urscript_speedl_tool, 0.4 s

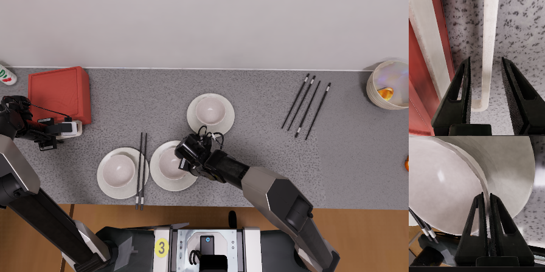R -47 786 120, -36 93 9, 90 37 -24, 5. L -517 799 232, -3 99 15, 19 15 -97, 33. Camera 843, 0 96 28, 100 -1 0

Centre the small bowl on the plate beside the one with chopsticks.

speedl(in_tool([0.001, 0.000, 0.001, -0.03, 0.00, 0.01]), a=5) # right
rq_move(191) # right
speedl(in_tool([0.000, 0.000, 0.001, 0.00, 0.00, -0.02]), a=5) # left
rq_move(255) # left
